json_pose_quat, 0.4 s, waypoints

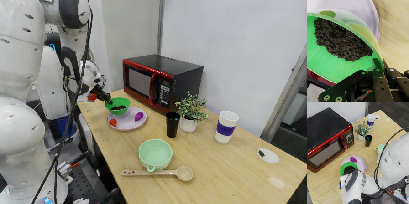R 454 361 85, 56 -11 -82, -27 91 -30, 5. Camera 58 -475 598, 59 63 -50, 74 -68 1
{"arm": {"position": [0.454, 0.361, 0.085], "rotation": [0.277, -0.177, 0.938, -0.109], "gripper": 0.005}}

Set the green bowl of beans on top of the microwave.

{"arm": {"position": [0.447, 0.339, 0.235], "rotation": [0.277, -0.184, 0.936, -0.112], "gripper": 0.000}}
